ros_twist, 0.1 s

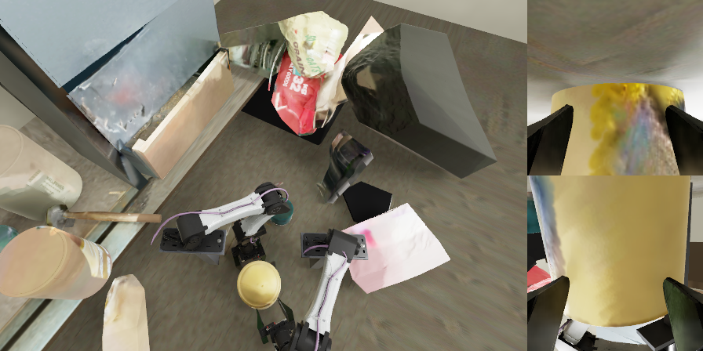R -184 -27 127, 72 42 -55, -45 89 9, 86. L -26 49 31, -41 -18 -89, 38 -92 1, 84. Camera -189 -18 1234, 46 3 -89, 4 -100 -1

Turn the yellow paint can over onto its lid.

right_twist: {linear: {x: 0.046, y: 0.031, z: 0.027}, angular: {x: 0.07, y: -0.07, z: -0.01}}
right_gripper: {position: 0.087}
left_twist: {linear: {x: 0.012, y: 0.021, z: 0.012}, angular: {x: -0.01, y: 0.10, z: -0.03}}
left_gripper: {position: 0.083}
